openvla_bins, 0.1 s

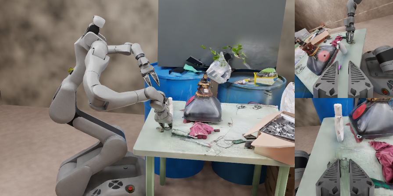R 123 177 1870, 21 50 84, 95 10 -30, 39. L 55 -83 2111, 41 83 -38, -91 41 -7, 42. Base. Camera 827, 0 -94 -34

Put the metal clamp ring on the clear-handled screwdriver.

128 128 128 128 128 128 0 128 128 128 128 128 128 93 128 128 128
